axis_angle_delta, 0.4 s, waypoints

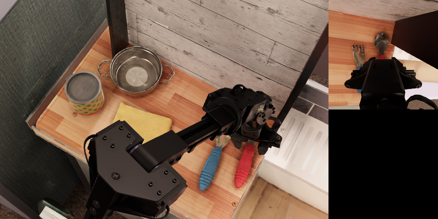R 353 -118 36, 6 -15 -99, 19 -97 16, 31. Camera 26 -142 835, 35 21 -91, 53 -85 0

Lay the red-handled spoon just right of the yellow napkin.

position: -0.4 -0.1 -1.9; rotation: 0.27 0.96 -0.09 1.7; gripper: 3.1
